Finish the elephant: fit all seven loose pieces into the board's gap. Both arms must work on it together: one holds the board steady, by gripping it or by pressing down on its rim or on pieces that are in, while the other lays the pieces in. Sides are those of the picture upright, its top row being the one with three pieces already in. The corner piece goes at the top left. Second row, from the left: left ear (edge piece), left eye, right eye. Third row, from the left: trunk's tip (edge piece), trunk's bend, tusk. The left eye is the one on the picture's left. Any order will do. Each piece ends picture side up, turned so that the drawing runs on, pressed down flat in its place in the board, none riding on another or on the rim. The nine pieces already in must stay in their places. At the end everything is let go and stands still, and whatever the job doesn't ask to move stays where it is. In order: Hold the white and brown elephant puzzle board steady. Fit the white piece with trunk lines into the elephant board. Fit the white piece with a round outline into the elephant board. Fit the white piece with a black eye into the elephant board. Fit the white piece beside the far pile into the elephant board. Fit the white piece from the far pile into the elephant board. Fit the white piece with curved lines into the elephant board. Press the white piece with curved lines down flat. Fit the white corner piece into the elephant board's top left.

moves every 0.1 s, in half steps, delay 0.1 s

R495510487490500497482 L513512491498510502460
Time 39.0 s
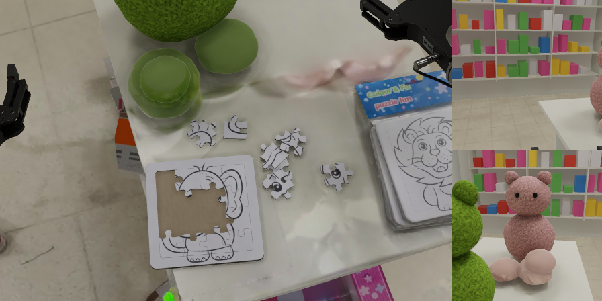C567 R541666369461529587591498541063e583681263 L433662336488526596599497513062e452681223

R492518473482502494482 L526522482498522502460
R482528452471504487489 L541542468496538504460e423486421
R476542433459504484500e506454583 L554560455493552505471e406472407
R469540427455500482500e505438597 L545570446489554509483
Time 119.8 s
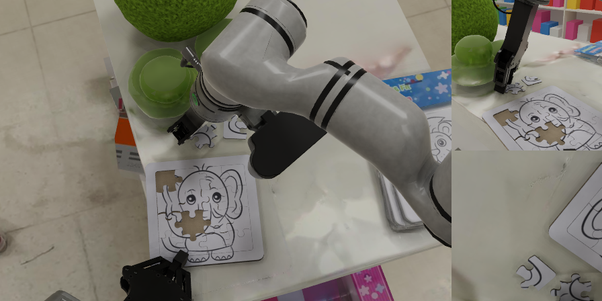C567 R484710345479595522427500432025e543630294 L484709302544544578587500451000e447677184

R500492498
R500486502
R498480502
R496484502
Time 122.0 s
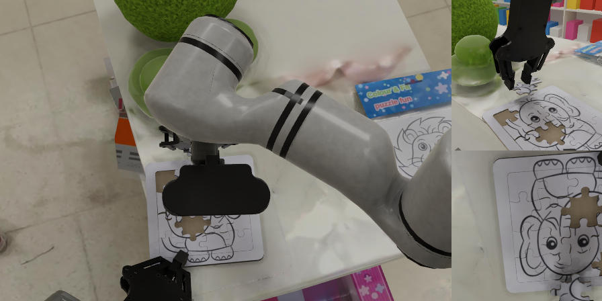C567 R487705335497597523400496504025e535625288 L484709302544544578587500451000e447677184

R505500442489594505500
R505500442491594505500
R509500447491596505500
R507502446493596507500
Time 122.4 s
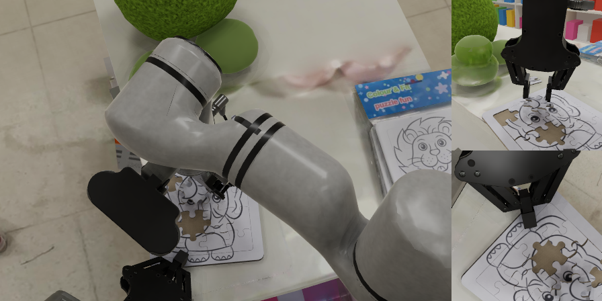C567 R489705324506599515429493570025e525621278 L484709302544544578587500451000e447677184

R509502449495596508500
R504510458497566506500
R501516472502542504500
R501516486502520502490e488494475
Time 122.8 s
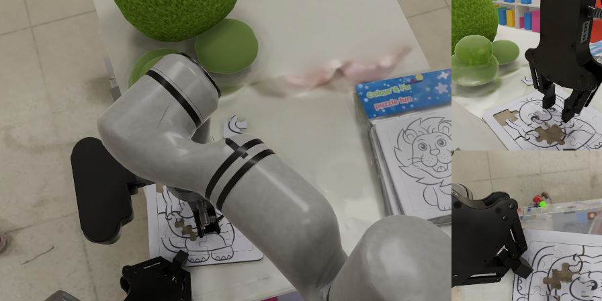C567 R490706315507599508482493598025e520619270 L484709302544544578587500451000e447677184

R501512494
R502504502500500500504
hold
hold
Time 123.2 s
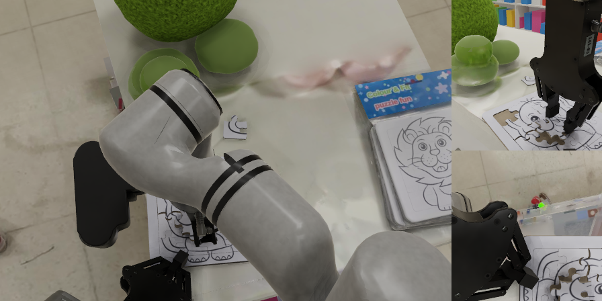C567 R490708314507599508487493599025e519619267 L484709302544544578587500451000e447677184

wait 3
R502502502
R500504502
R502504502
R502504500
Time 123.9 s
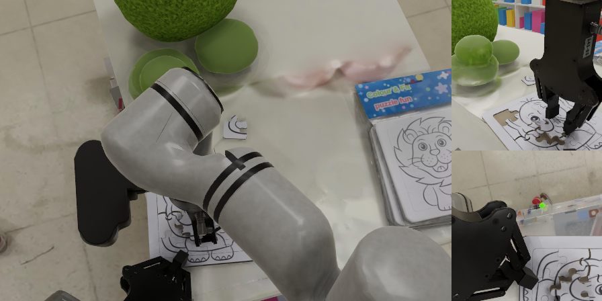C567 R490709314507599508487493599025e519619268 L484709302544544578587500451000e447677184

hold
hold
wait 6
R498500502
hold
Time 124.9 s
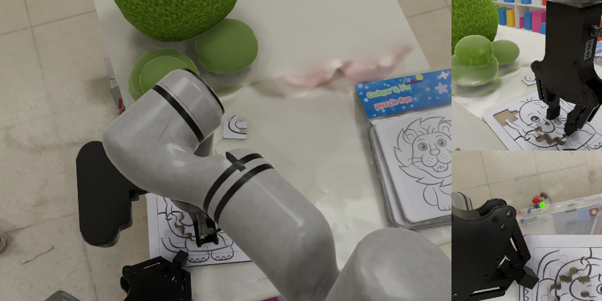C567 R490709314507599508487493599025e519619268 L484709302544544578587500451000e447677184

hold
hold
hold
hold
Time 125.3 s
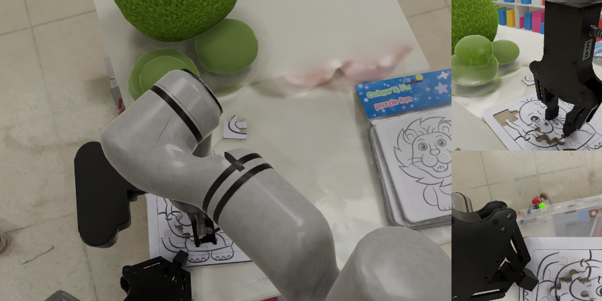C567 R490709314507599508487493599025e519619268 L484709302544544578587500451000e447677184

hold
hold
R500500500502500500514
R500500500502500500507
R496500498
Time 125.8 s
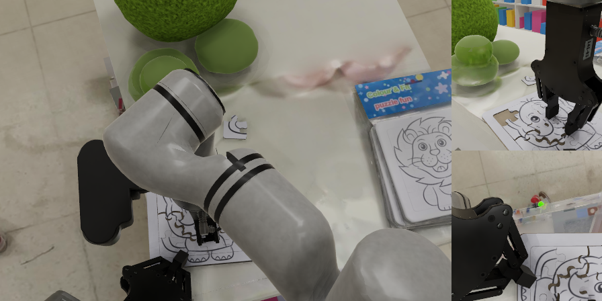C567 R490709314507599509487492599032e519619267 L484709302544544578587500451000e447677184

hold
hold
hold
hold
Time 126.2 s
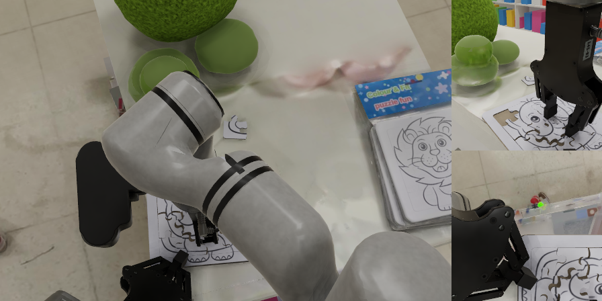C567 R490709314507599509487492599033e519619267 L484709302544544578587500451000e447677184

hold
hold
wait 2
R500492500
R500486500
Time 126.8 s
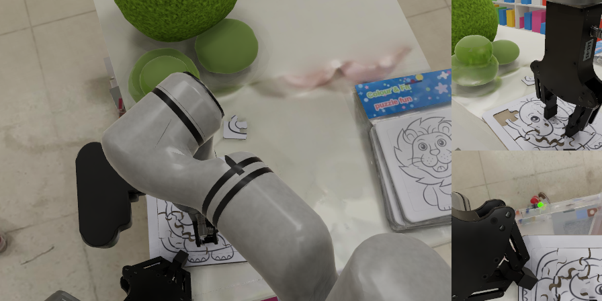C567 R490709314507599509487492599032e519619267 L484709302544544578587500451000e447677184

R500480502500502500468
R500478502500502500468
R502486504500500500482
R502494504
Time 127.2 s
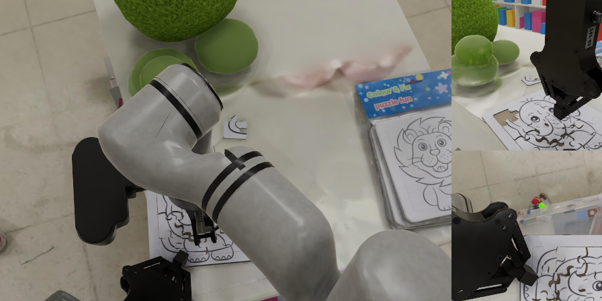C567 R490706313506599508487493599000e519618267 L484709302544544578587500451000e447677184

R502498502
R504498502
R504498502
R502498504
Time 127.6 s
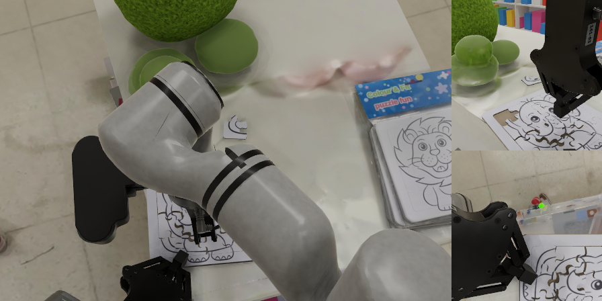C567 R490706313506599508487493599000e519617267 L484709302544544578587500451000e447677184

hold
hold
hold
Re502500504
R498502500498500502500e505504511
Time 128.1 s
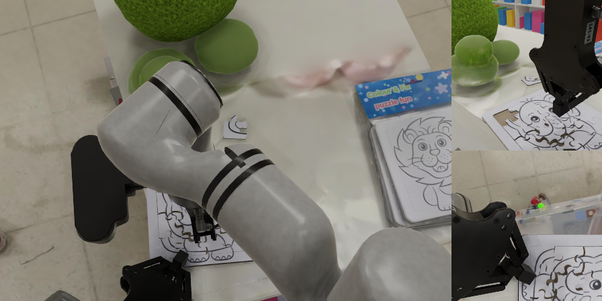C567 R490706314507599509487492599000e519617268 L484709302544544578587500451000e447677184

R490502499e510508523
R488502501496500504500e519510536
R488502503493500505500e526514547
R491502505493500505500e531520553
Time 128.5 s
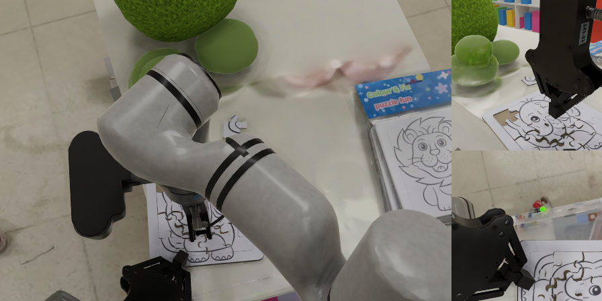C567 R488706314504600506487494599000e521618271 L484709302544544578587500451000e447677184

R495502508494500503500e537526558
R501502508496502504500e544530562
R507502511496502504500e551532561
R509500509497502506500e560540568
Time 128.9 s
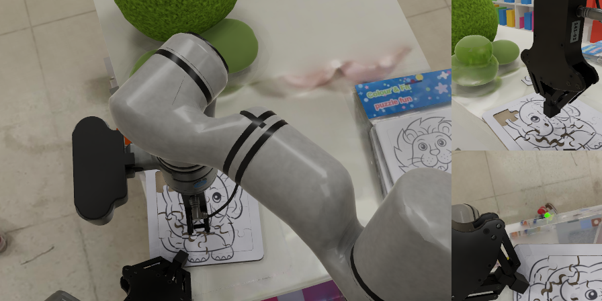C567 R487706315502600502488498599000e525620278 L484709302544544578587500451000e447677184

R515500511e573550577
R513496507500504504500e599574604
R515496507e621596626
R519492516504500502500e627622626
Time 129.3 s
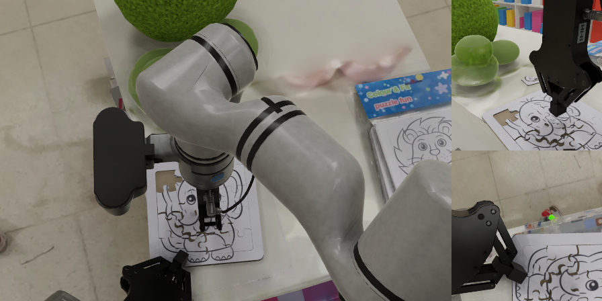C567 R491708316499600499491501600000e525613277 L484709302544544578587500451000e447677184

R512490519506498505500e620648618
R506490517506498505500e603672600
R501494508e588692591
R496496500e582702586
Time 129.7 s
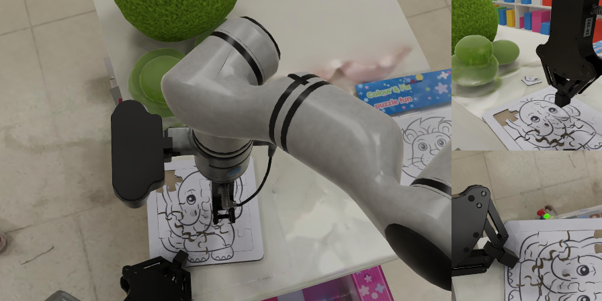C567 R494707318498600501491499600000e531605282 L484709302544544578587500451000e447677184

R494498499e580704586
R496498500e580704586
R496498500e580704586
Re580704586
Re580706588
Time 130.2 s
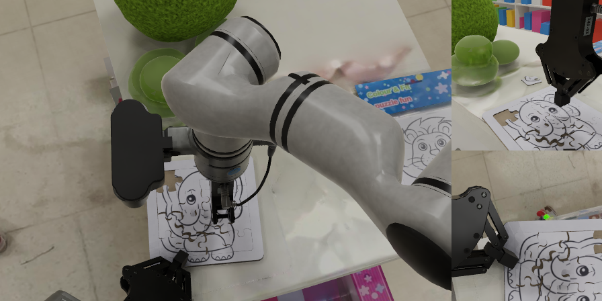C567 R493707318498600501491498600000e531605282 L484709302544544578587500451000e447677184

Re580706588
Re580706588
R492504497502500500500
R484506495504500498500
R471512489508500497500
R463518487512500497500
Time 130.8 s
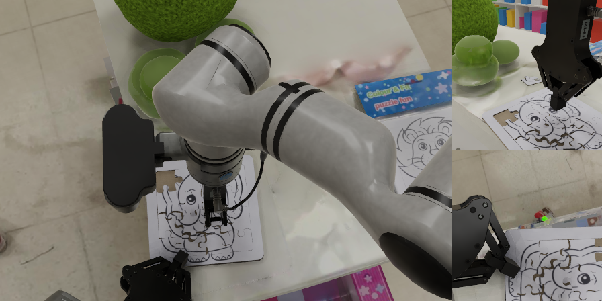C567 R491707317498600504492496600000e530606280 L484709302544544578587500451000e447677184

R469516487508498499500
R481510490506496499500e475518470
R494508497e478514474
R495510493
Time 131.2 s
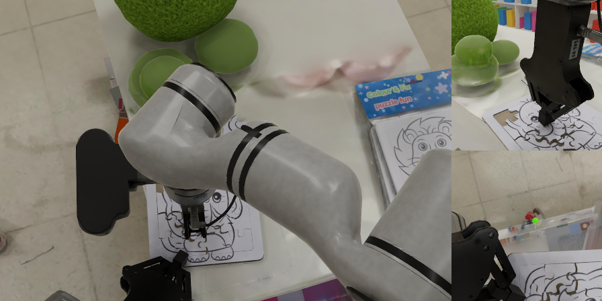C567 R485709316498600510491490599000e525609275 L484709302544544578587500451000e447677184

R500506498
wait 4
R502504500
R502504500
R502504500
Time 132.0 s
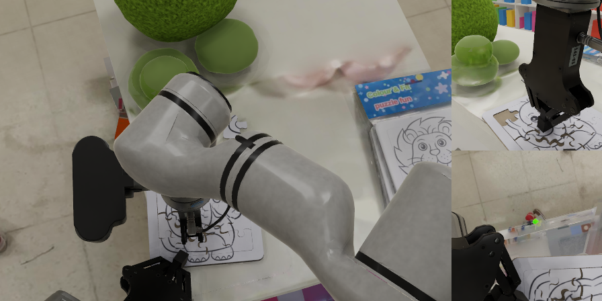C567 R485710315498599510490490599000e524610273 L484709302544544578587500451000e447677184

R502504500
R502504500e493512493
R500504498498498500500e493512491
R499504494
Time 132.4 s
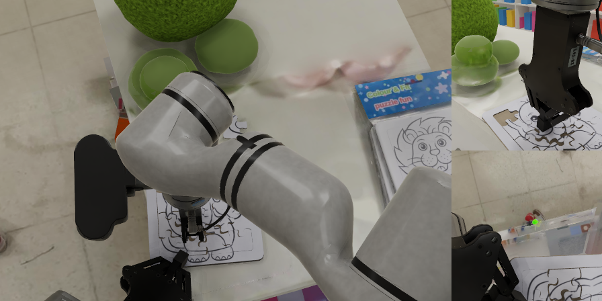C567 R485711316498599510490490599000e523610273 L484709302544544578587500451000e447677184

R499502494498496500500
R498504496
R498504496
R498502496
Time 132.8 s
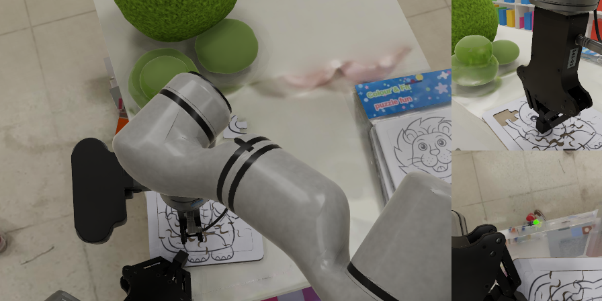C567 R484711315498600510488490599000e523611272 L484709302544544578587500451000e447677184

hold
hold
hold
hold
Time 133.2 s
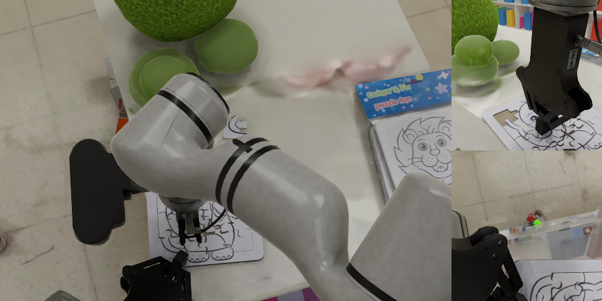C567 R484711315498600509488490599000e523611272 L484709302544544578587500451000e447677184

R500498498
R500494498
R500488500
R498482500
R496478500
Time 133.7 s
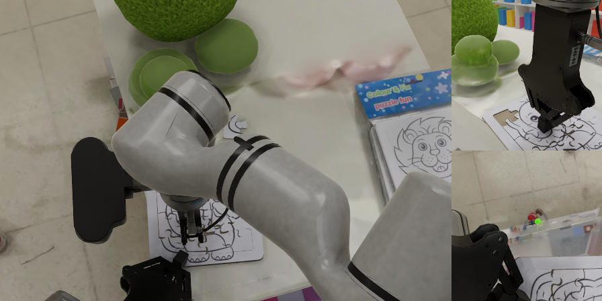C567 R485710315499600509488491599000e523611272 L484709302544544578587500451000e447677184

R496486500
R496494500
hold
hold
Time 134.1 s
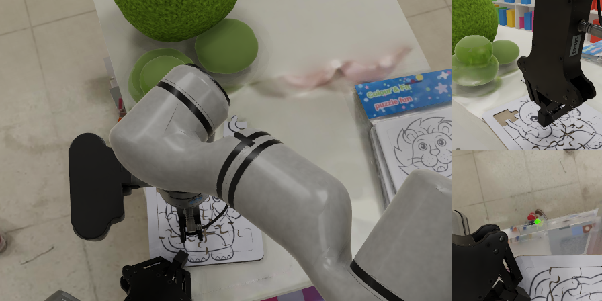C567 R485708315499600509488491599000e523610272 L484709302544544578587500451000e447677184

R498498500
R498498500
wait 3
R495490510500504500500
R492484517498506500500
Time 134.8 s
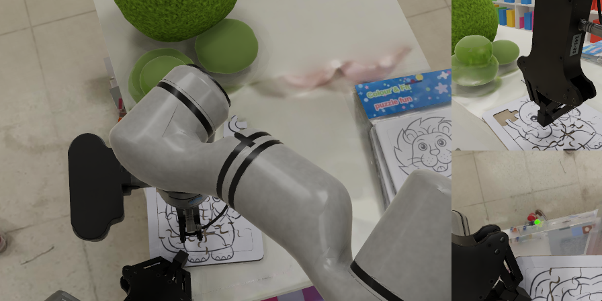C567 R484707315498600509489491599000e523611273 L484709302544544578587500451000e447677184

R495488528
R497494530
R495504528510502497500
R491506529518502498500
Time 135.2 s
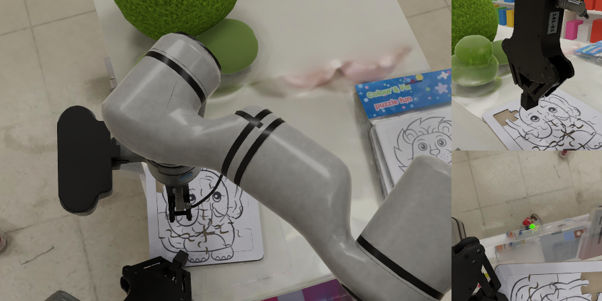C567 R482704320497599511491489599000e526620278 L484709302544544578587500451000e447677184

R486506523518498500500
R488504519518500500500
R495502508510500501500
R498502500e505520507
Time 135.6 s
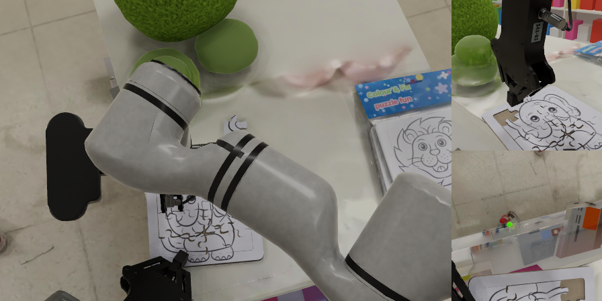C567 R479704324498598522491478597000e525623277 L484709302544544578587500451000e447677184

R508504501
R508510497e496490498
R506506501e489470489
Re487464487
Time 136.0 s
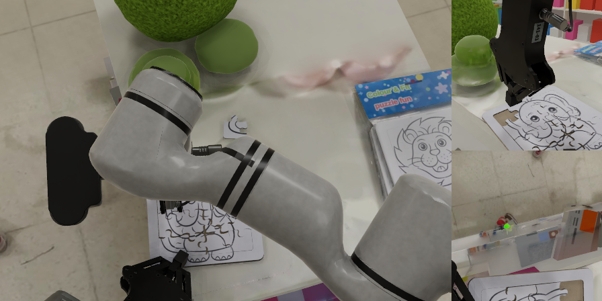C567 R479705325497597523491477597000e527629279 L484709302544544578587500451000e447677184

Re489468489
Re489468489
R504504500e487468487
Re487466487
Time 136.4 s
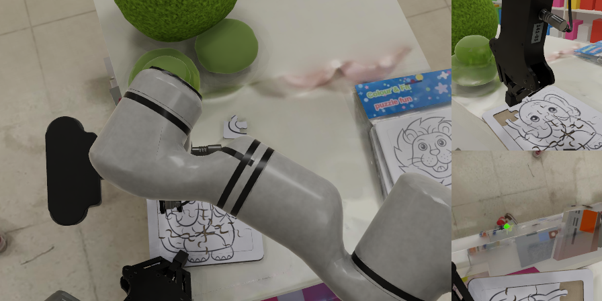C567 R479705325497597523491477597000e527629279 L484709302544544578587500451000e447677184

Re487466487
Re485466487
Re485468485
Re485468485
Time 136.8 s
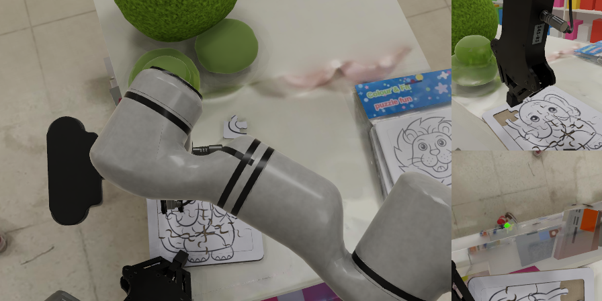C567 R479705325497597523491477597000e527629279 L484709302544544578587500451000e447677184

Re485466487
Re487466487
Re485466487
Re485466487
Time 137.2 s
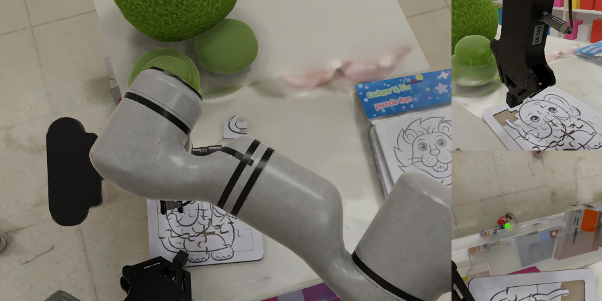C567 R479705325497597523491477597000e527629279 L484709302544544578587500451000e447677184

Re485466487
Re485468485
Re485468485
Re485468487
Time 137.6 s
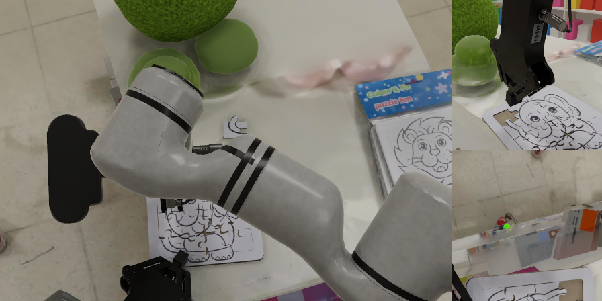C567 R479705325497597523492477597000e527629279 L484709302544544578587500451000e447677184

Re487466487
Re487466487
Re485466487
Re485468485
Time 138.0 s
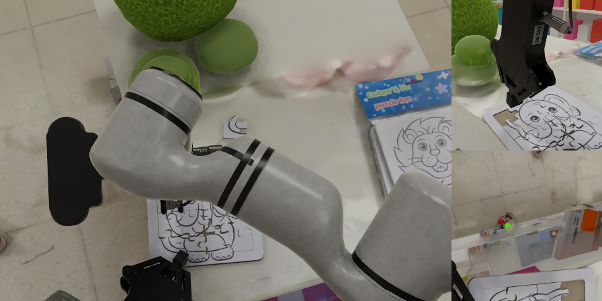C567 R479705325498597523491477597000e527629279 L484709302544544578587500451000e447677184

Re485468485
Re485468487
Re487466487
Re487466487
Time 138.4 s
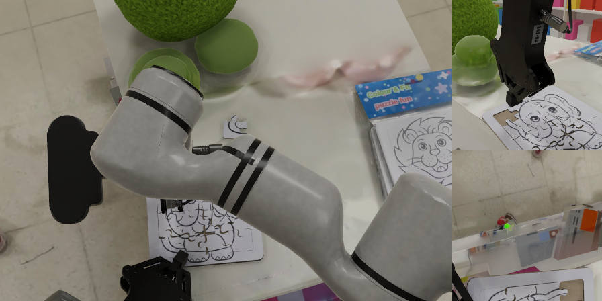C567 R479705325497597523491477597000e527629279 L484709302544544578587500451000e447677184

Re487466487
Re485466487
Re485468485
Re485468485
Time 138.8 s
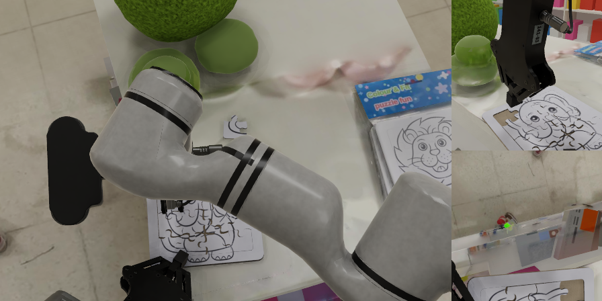C567 R479705325497597523491477597000e527629279 L484709302544544578587500451000e447677184

Re487468487
Re487466487
Re487466487
Re485466487
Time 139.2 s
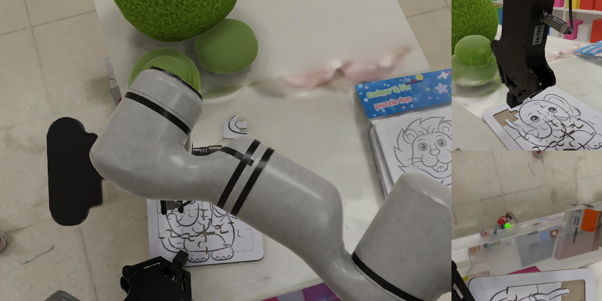C567 R479705325498597523491477597000e527629279 L484709302544544578587500451000e447677184

Re485468487
Re485468487
Re485468487
Re485468487
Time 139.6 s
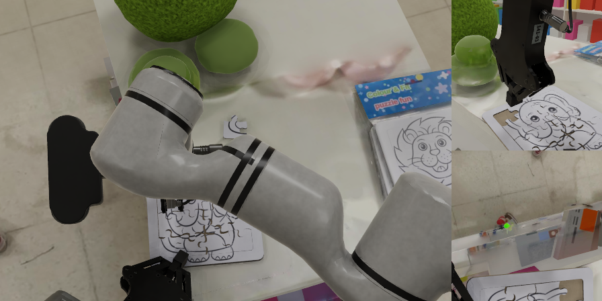C567 R479705325497597523491477597000e527630279 L484709302544544578587500451000e447677184

R493504505512500501500
R489508515524500502500
R491522509522498500500
R493524507516498499500
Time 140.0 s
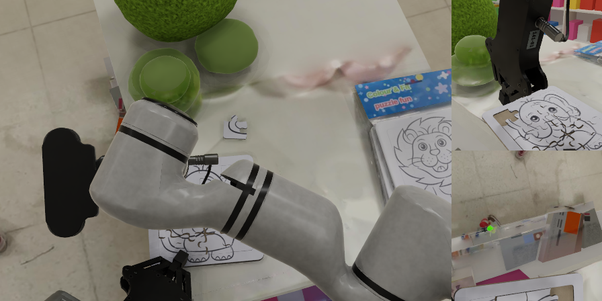C567 R477705327496594533492466594000e528636279 L484709302544544578587500451000e447677184

R495520506508500501500e509510507
R498518504e509498513
R499512506
R502508504
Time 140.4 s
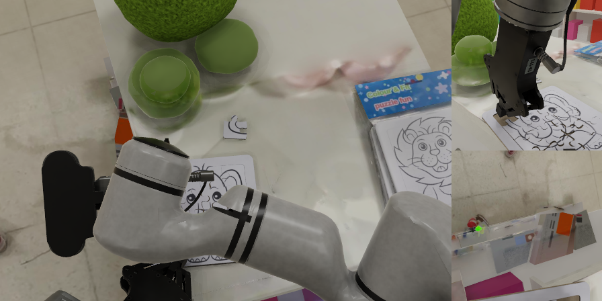C567 R476709328496592538491461592000e529640279 L484709302544544578587500451000e447677184

R502506502
R502506500
R500504502e505494511
R500504502e505490511
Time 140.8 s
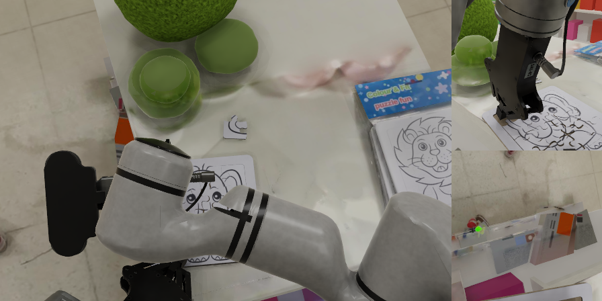C567 R477711328496592538491461592000e530640279 L484709302544544578587500451000e447677184

hold
hold
hold
hold
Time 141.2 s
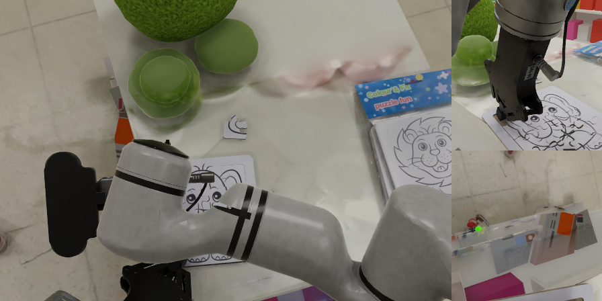C567 R476711328496592538491461592000e530639280 L484709302544544578587500451000e447677184

R502500498
R502500496
R502500496
R500500496498500500500
hold
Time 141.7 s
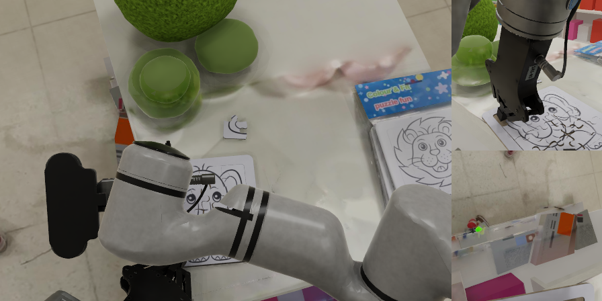C567 R477711328496592538492462592000e530639280 L484709302544544578587500451000e447677184

R500500496
Re501488506
Re501488506
R500498500
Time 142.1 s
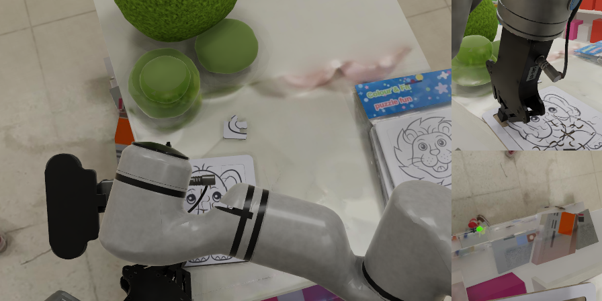C567 R477711327496592538492462592000e531638281 L484709302544544578587500451000e447677184

R500498502
R502492502
R500484504
R499488506
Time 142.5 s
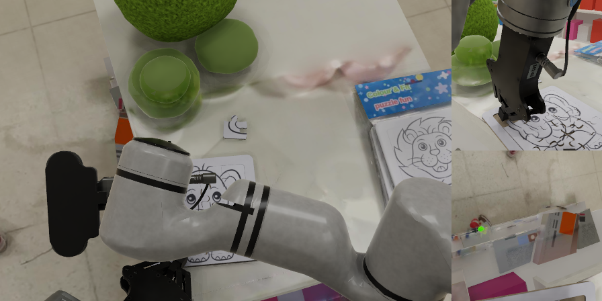C567 R477710327496593537492462592000e531637281 L484709302544544578587500451000e447677184

R498496502
hold
hold
hold
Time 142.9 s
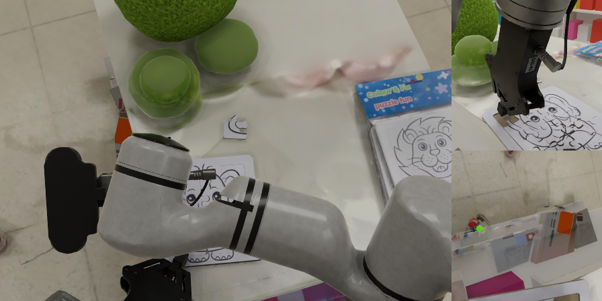C567 R477709328496593538492462592000e531637282 L484709302544544578587500451000e447677184

R498492500
R500486502
R513480513493500505500
R524476522487500511500
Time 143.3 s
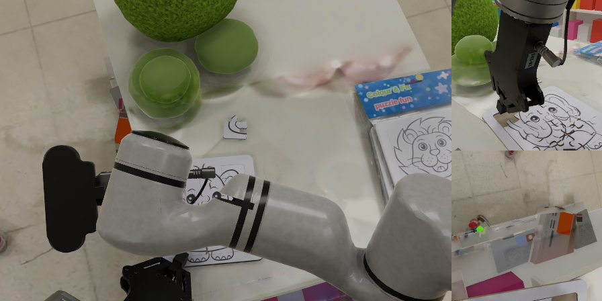C567 R477707328495593537492463593000e532636283 L484709302544544578587500451000e447677184

R554482547474506522540
R567490560463508533540
R584498574463512535535
R580502570462510537515
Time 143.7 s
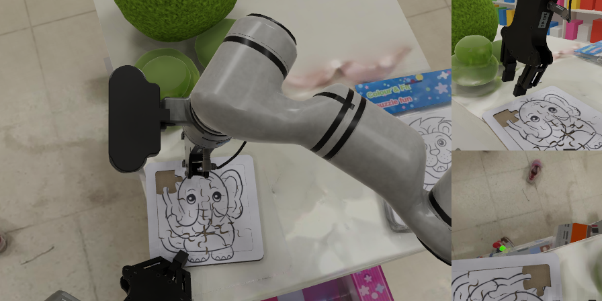C567 R486704336478596517497482598036e546637294 L484709302544544578587500451000e447677184

R561512552472510525505
R541516538482510516500
R513508515491504509500
R503498506
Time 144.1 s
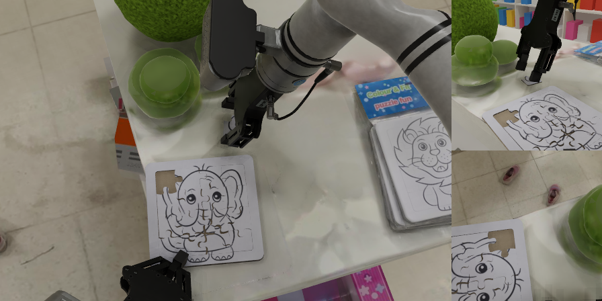C567 R496707345463593501503499600045e556635299 L484709302544544578587500451000e447677184

R496494500
hold
hold
hold
